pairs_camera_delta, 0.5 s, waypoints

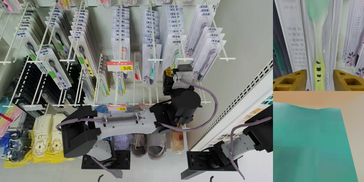R 605 -77 700, 3 -44 90, 100 4 -2, 94. L 136 -74 681, -5 -87 49, 100 -5 1, 31. Camera 1371, -2 -49 -87

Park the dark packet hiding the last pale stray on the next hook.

R: position x=+0 y=+0 z=+0 rotation rx=+0.1 ry=+0.0 rz=-0.1 grip=+1 | L: position x=-3 y=-4 z=+5 rotation rx=-0.2 ry=-1.4 rz=-0.7 grip=+1
